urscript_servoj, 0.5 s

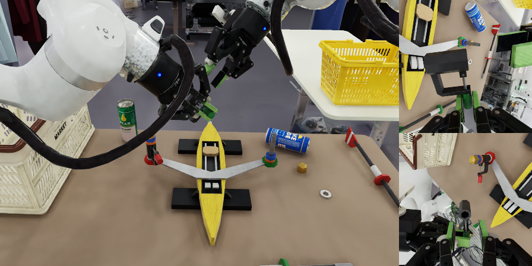R joints 7 24 16 -74 38 90 -10, 551 -27 304, -35 61 -71, 35 -62 -70, 41. L joints -43 -10 5 -128 -50 149 -25, 462 -19 265, 20 -69 -70, 35 -62 71, 16. Camera -93 -8 585, 83 1 -56, 2 -100 2
servoj([0.1138, 0.4135, 0.2708, -1.2968, 0.6646, 1.5720, -0.1757]) # right
rq_move(136) # right
servoj([-0.7475, -0.1730, 0.0846, -2.2337, -0.8730, 2.6007, -0.4420]) # left
rq_move(209) # left

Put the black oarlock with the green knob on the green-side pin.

servoj([0.1346, 0.3739, 0.2868, -1.4071, 0.6741, 1.6540, -0.1918]) # right
rq_move(137) # right
servoj([-0.7483, -0.1730, 0.0856, -2.2338, -0.8730, 2.6008, -0.4412]) # left
rq_move(255) # left
